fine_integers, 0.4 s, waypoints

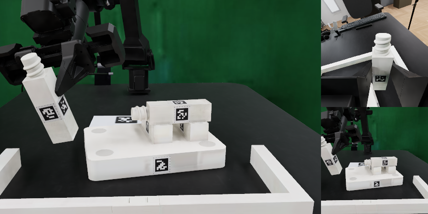R 539 -155 127, 84 -10 -53, -25 -95 -22, 26. Camera 1009 -67 230, -96 13 -26, 13 99 1
53908,-15452,12738,-26428,4984,-14854,2574

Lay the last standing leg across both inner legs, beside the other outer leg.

47331,-9135,15360,-25466,11662,-5436,1649
